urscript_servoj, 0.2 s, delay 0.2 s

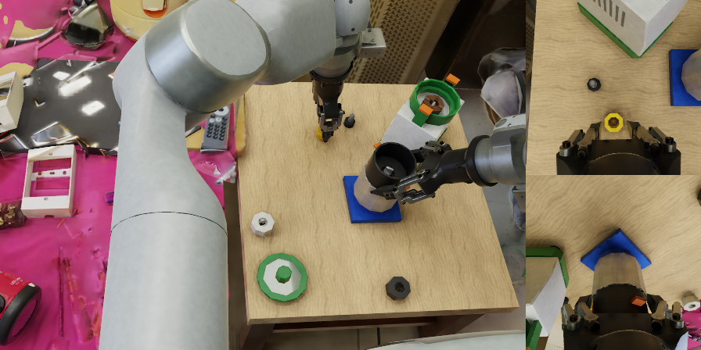R joints -110 -50 43 115 -77 -1 1, 462 -149 85, 36 44 -82, -76 65 1, 75. L joints 149 91 -85 -45 -57 34 53, 596 -76 27, 1 -17 -98, -100 -4 0, 36. Camera 3 205 869, 50 -16 -85, -9 -99 14
servoj([-1.9266, -0.8759, 0.7571, 2.0004, -1.3460, -0.0112, 0.0227]) # right
rq_move(57) # right
servoj([2.6080, 1.5953, -1.4911, -0.7786, -0.9875, 0.6003, 0.9335]) # left
rq_move(160) # left

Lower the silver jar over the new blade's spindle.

servoj([-1.9587, -0.8818, 0.7623, 1.9888, -1.3563, -0.0299, 0.0103]) # right
rq_move(164) # right
rq_move(159) # left
